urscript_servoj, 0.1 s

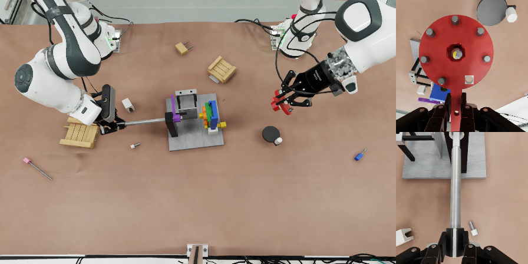R joints 11 9 8 -126 26 136 -97, 514 -291 176, -4 33 -94, 99 12 0, 26. L joints -12 -12 -3 -140 -54 133 -90, 476 295 288, 12 -63 -77, 93 34 -13, 17. Camera 827 30 932, -34 -2 -94, 0 100 -2
servoj([0.1900, 0.1568, 0.1337, -2.2013, 0.4528, 2.3775, -1.6885]) # right
rq_move(179) # right
servoj([-0.2026, -0.2028, -0.0545, -2.4348, -0.9438, 2.3177, -1.5667]) # left
rq_move(207) # left

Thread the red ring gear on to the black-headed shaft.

rq_move(255) # right
servoj([-0.2555, -0.2080, -0.0614, -2.4190, -1.1193, 2.3233, -1.4445]) # left
rq_move(255) # left
